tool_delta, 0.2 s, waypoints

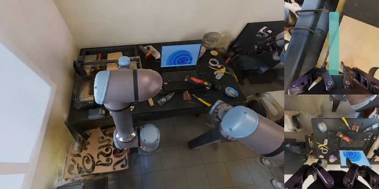R 669 538 609, -7 88 47, -99 -2 -11, 88. L -116 919 615, 0 100 0, -44 0 90, 53. Camera 952, 1 87 50, 100 -1 0

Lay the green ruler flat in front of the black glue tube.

L500500505500500499500
